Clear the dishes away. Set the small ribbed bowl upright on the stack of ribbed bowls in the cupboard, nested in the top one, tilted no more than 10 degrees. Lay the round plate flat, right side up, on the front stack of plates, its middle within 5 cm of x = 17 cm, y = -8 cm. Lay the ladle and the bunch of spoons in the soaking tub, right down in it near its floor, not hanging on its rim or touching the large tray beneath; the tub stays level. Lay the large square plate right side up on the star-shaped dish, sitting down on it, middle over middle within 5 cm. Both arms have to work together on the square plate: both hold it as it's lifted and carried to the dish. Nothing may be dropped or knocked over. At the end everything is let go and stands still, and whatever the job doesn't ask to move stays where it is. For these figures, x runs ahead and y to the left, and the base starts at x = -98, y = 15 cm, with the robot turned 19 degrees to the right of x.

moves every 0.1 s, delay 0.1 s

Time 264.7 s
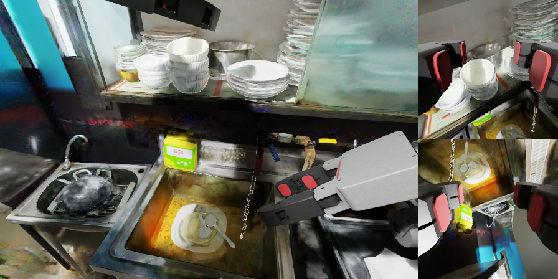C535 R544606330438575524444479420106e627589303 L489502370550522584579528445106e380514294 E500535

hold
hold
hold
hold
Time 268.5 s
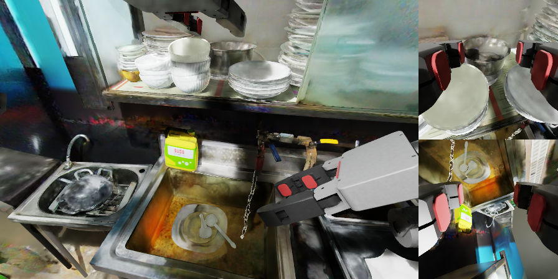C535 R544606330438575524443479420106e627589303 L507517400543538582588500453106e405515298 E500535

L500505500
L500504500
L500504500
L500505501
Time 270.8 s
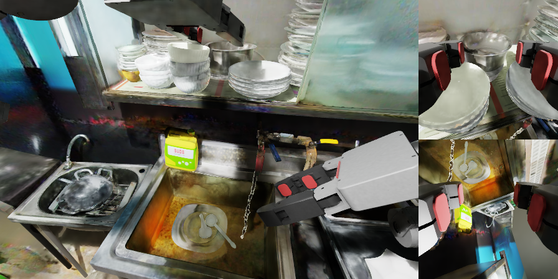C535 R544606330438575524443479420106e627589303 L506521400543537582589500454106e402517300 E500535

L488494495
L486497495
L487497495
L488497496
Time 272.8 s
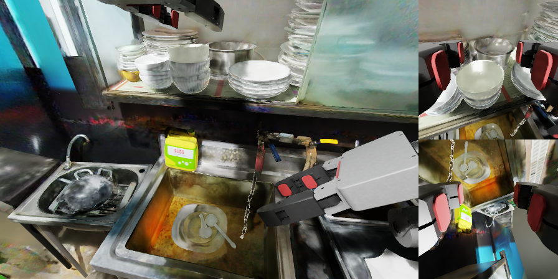C535 R544606330438575524443479420106e627589303 L492512390545534583587503452106e389515297 E500535

L497493488504502503500
L497492488505502503500
L498494491504502502500
L498495490504502502500
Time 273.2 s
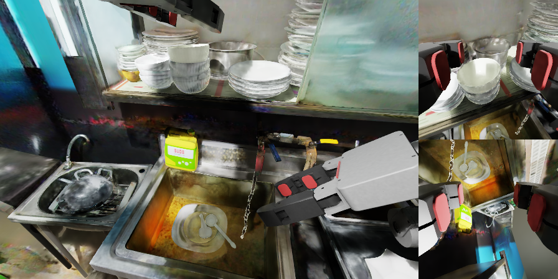C535 R544606330438575524443479420106e627589303 L492510385546532583586509449106e386515297 E500535

L498494488504502503500
L498494489504502503500
L498495490504502502500
L498496490504502502500
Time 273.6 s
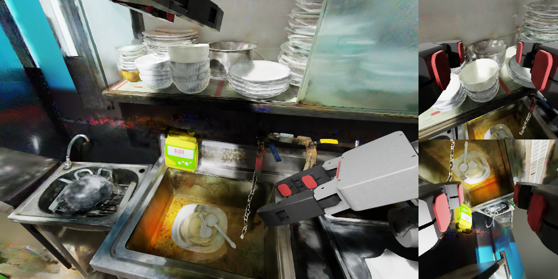C535 R544606330438575524443479420106e627589303 L491508380548528583583515447106e383515296 E500535

L498495491504501502500
L498496494503501502500
L499497495
L499497494502501501500
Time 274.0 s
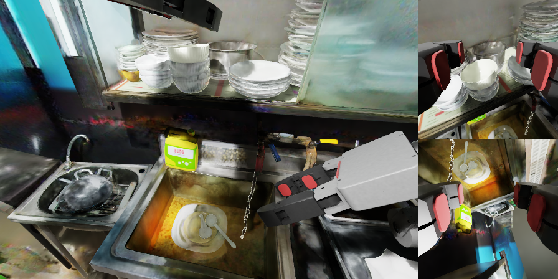C535 R544606330438575524443479420106e627589303 L490506377548526584582519447106e381515295 E500535

L499497494503501501500
L499497495502501502500
L499498495502501502500
L499498496
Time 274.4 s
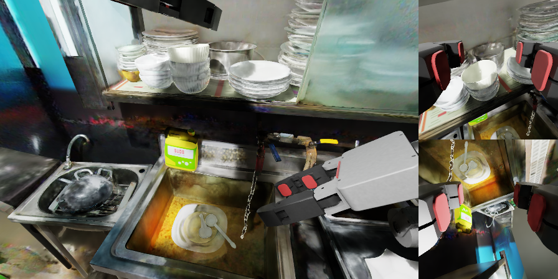C535 R544606330438575524443479420106e627589303 L490505375549524584581522446106e380515295 E500535

L499498496502501501500
L499498496
L499498497
L500498497501501501500
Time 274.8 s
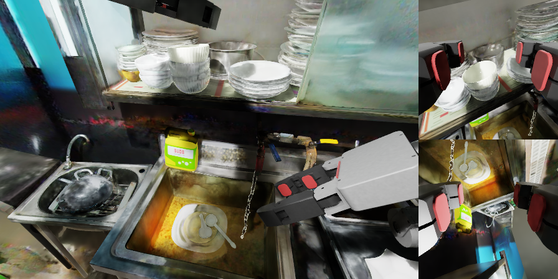C535 R544606330438575524443479420106e627589303 L489504373549523584581523446106e379515295 E500535

L500498497
L500498497502501501500
L499498498
L499498498
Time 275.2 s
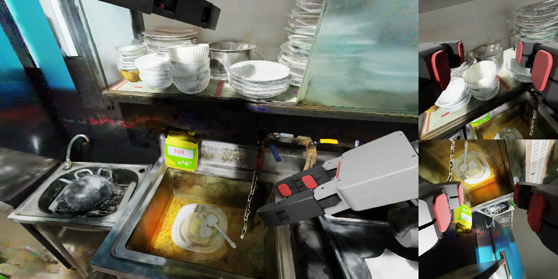C535 R544606330438575524443479420106e627589303 L489504372550523584580525445106e378515294 E500535

L499499497
L500498497501501501500
L500498497
L499499497502500501500
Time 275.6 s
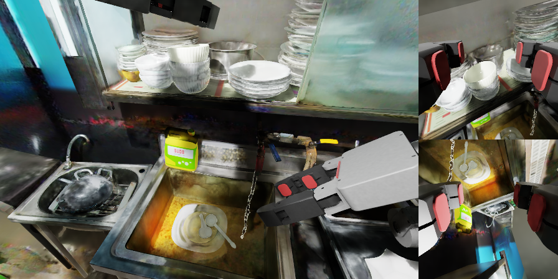C535 R544606330438575524443479420106e627589303 L489503371550522583579526445106e378515294 E500535

L500499497
hold
hold
hold
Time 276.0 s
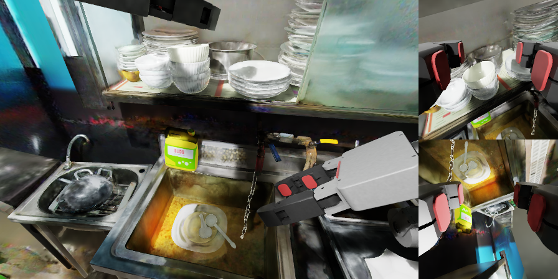C535 R544606330438575524443479420106e627589303 L489504370551522583579527445106e379515294 E500535

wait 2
L504501504499500499500
L509503507497499499500
L512504507496498498500
L512504506496498498500
L512504507497499498500
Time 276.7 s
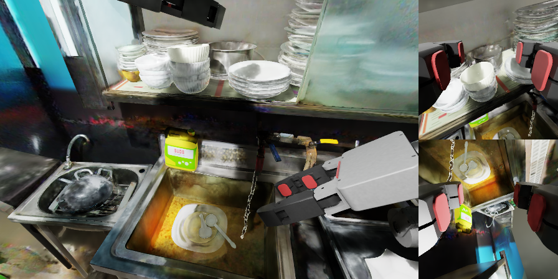C535 R544606330438575524443479420106e627589303 L492504373549524584581524446106e382514294 E500535

L512504507497499498500
L510503506497498498500
L510504506497498498500
L511504507496498498500
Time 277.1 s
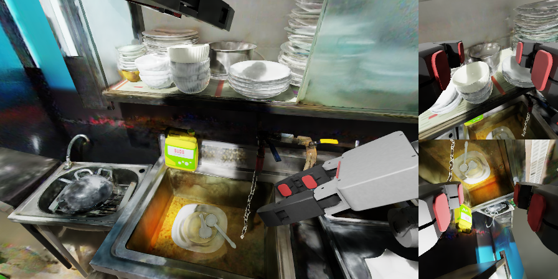C535 R544606330438575524443479420106e627589303 L497507376548527584583519447106e387512295 E500535

L512505507496498498500
L512504506496499498500
L512505507496499498500
L512504508497498498500
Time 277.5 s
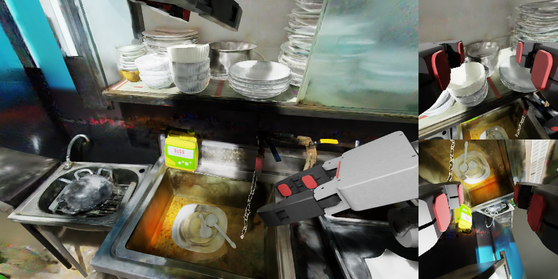C535 R544606330438575524443479420106e627589303 L502508379546530583585512448106e394511295 E500535

L510504506497498499500
L510504505497499499500
L511504507497499498500
L511505508497499498500
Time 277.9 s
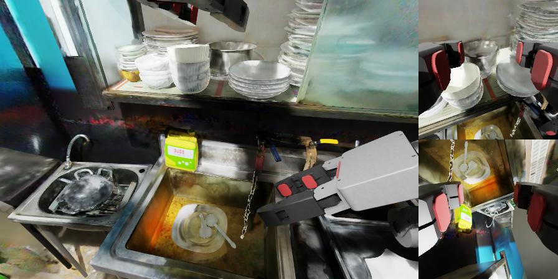C535 R544606330438575524443479420106e627589303 L506509382545532583586508450106e399510295 E500535

L511505508497498498500
L511506507497498498500
L512506507496499498500
L510504506497499498500
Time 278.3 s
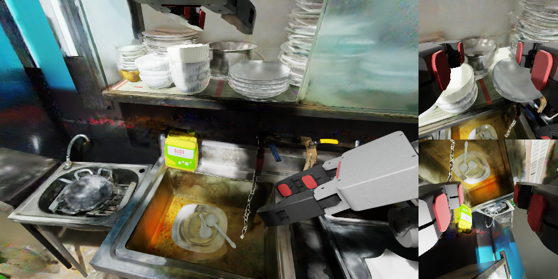C535 R544606330438575524443479420106e627589303 L510512386544535582588503452106e404510295 E500535

L507505507
L506506508
L505506508
L504506507499500500500
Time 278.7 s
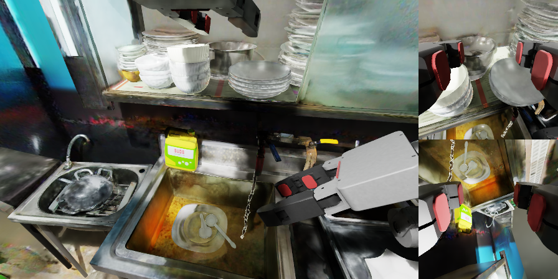C535 R544606330438575524443479420106e627589303 L513514388544536582588502452106e407511295 E500535

L504505507
L504504506
L503504505e502497497
L503504504e501496497
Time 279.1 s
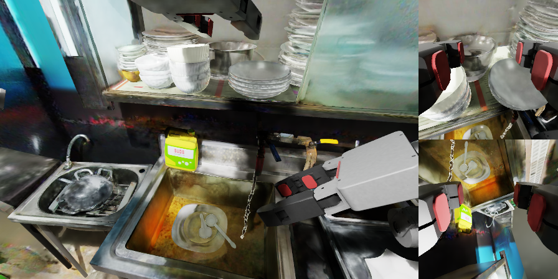C535 R544606330438575524443479420106e627589303 L514516391544537582588501452106e408512296 E500535

L502503504499499500500
L503503504
L503502503
L502502503
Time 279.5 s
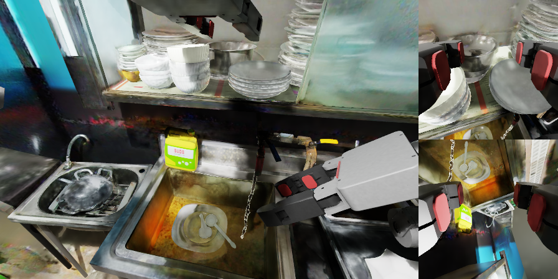C535 R544606330438575524443479420106e627589303 L515517393543537582588501453106e409511295 E500535

L502502502
L501502501
L500503500
L500503500
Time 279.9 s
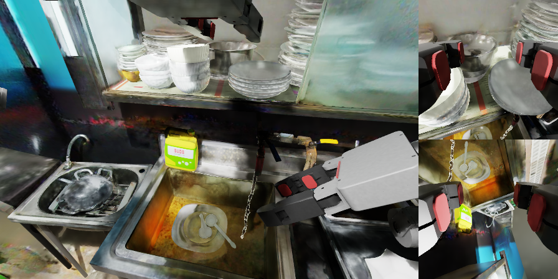C535 R544606330438575524443479420106e627589303 L516518393543537582588501453106e410511295 E500535

L500503500
L500503500e495496498
L500503500e495496497
L501502500
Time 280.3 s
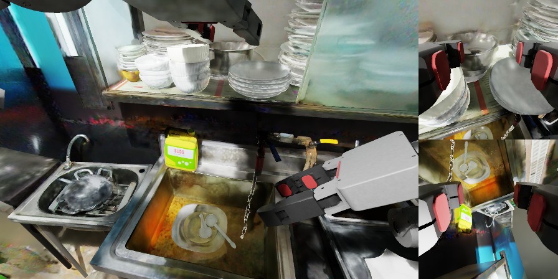C535 R544606330438575524443479420106e627589303 L516520393543537582588501453106e409511295 E500535

L501501500
L500502500
L500503500
L500503500
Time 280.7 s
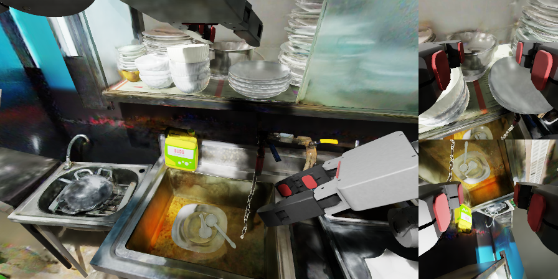C535 R544606330438575524443479420106e627589303 L516520393543537582588501453106e408511295 E500535

L500503500
hold
hold
hold
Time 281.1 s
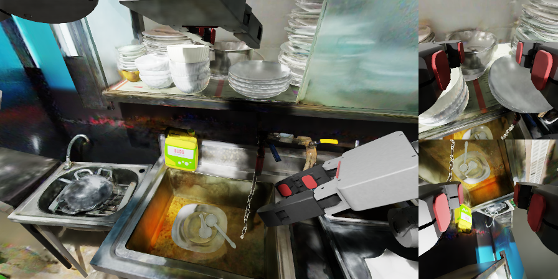C535 R544606330438575524443479420106e627589303 L516521393543537582588501453106e408511295 E500535

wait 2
L495481493502501500500
L490463486503502501500
L488471486503502502500
L489489490503501502500
L488497492503501502500
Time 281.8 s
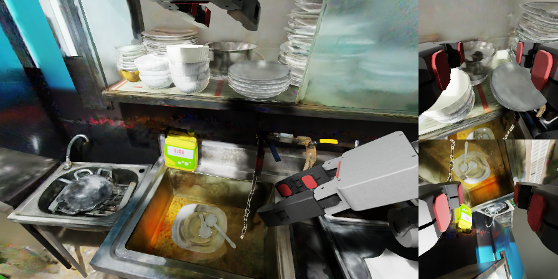C535 R544606330438575524443479420106e627589303 L512511388545534583587505451106e404508293 E500535

L489495491503502502500
L488495492503501502500
L489495492504501502500
L490495492504502502500
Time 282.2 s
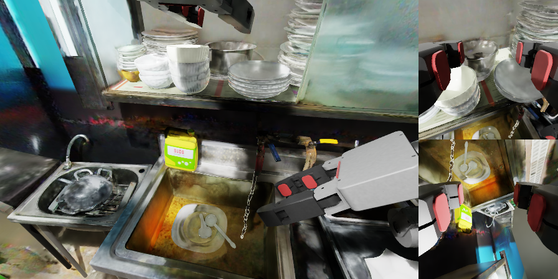C535 R544606330438575524443479420106e627589303 L508510385545533583586509450106e399508293 E500535

L493496495
L492497494502501501500
L490497492503501502500
L489496492503501502500
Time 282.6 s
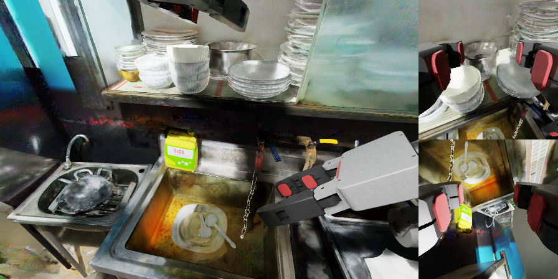C535 R544606330438575524443479420106e627589303 L504508382546530583585513448106e393508293 E500535

L489496492503502502500
L489496492503502502500
L489495492503502502500
L490496492503501501500
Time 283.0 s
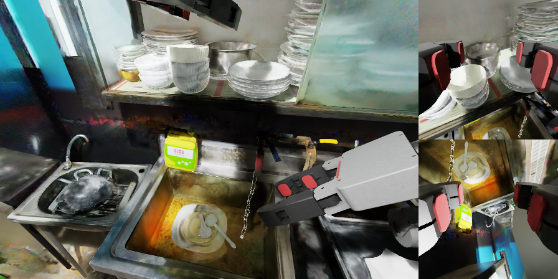C535 R544606330438575524443479420106e627589303 L500507379548528583583517447106e388509292 E500535

L492497494503501501500
L493497495
L492497495502501501500
L493498494503501502500
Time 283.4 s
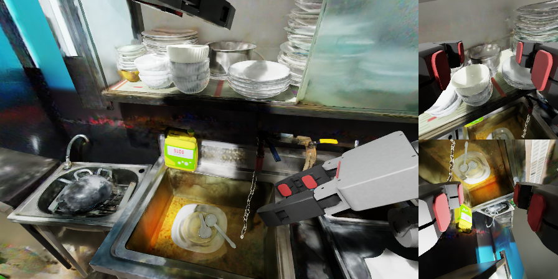C535 R544606330438575524443479420106e627589303 L496505376549525584582520446106e383510292 E500535

L494497495
L494497496502501501500
L494498496
L495498496501501501500
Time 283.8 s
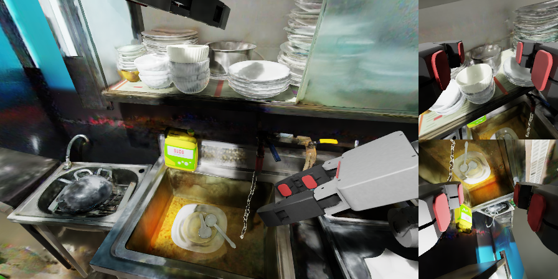C535 R544606330438575524443479420106e627589303 L494505374549524584581523446106e380510291 E500535

L496499496
L496498497502501501500
L497498497
L497499498
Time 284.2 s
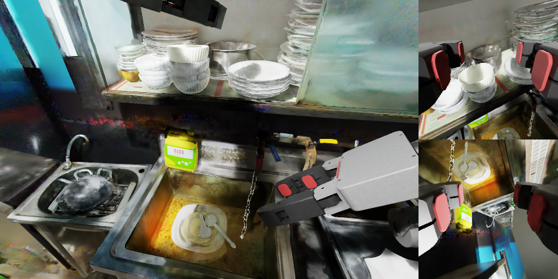C535 R544606330438575524443479420106e627589303 L492504373550523583580524445106e378511291 E500535

L497499498
L498499498501500501500
L498499498
L498499498
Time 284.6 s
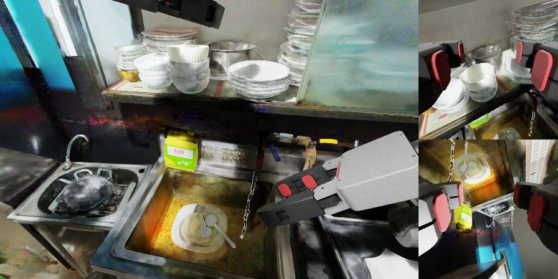C535 R544606330438575524443479420106e627589303 L491504372550523584580525445106e377511291 E500535

L497499499501501501500
L498499498
L498499498
L498499498
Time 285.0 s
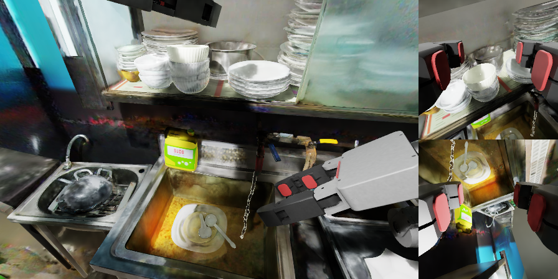C535 R544606330438575524443479420106e627589303 L490503371550522584579526445106e376512290 E500535

L498499498501500500500
L498499498
L498499498501501501500
L498499499
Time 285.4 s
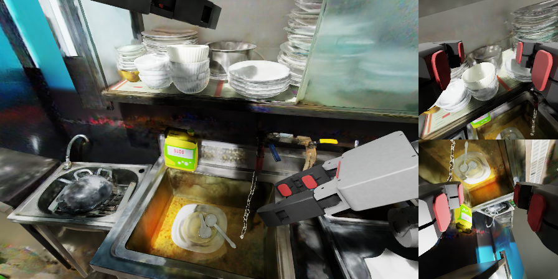C535 R544606330438575524443479420106e627589303 L489503370551522584579527445106e375512290 E500535

hold
hold
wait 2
R498502500e499501500
R492507502497502500500e496502500
